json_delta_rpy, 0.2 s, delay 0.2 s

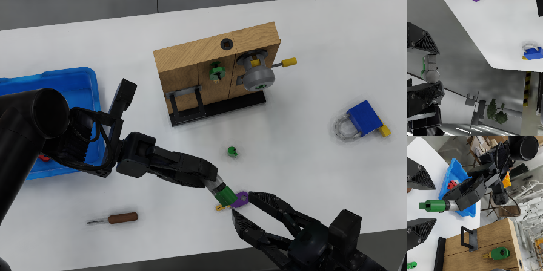R 294 -42 277, 62 68 -39, 57 -73 -36, 43. L 358 19 259, -34 -88 -35, 7 -39 92, 44. Camera 233 38 1178, 22 -2 -98, -11 -99 0

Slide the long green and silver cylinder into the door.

{"right": {"position": {"x": 12.5, "y": 13.0, "z": -10.2}, "rotation": {"roll": 0.4, "pitch": 0.1, "yaw": -0.4}, "grip": 0.41}, "left": {"position": {"x": 0.3, "y": -0.2, "z": 0.2}, "grip": 0.00}}
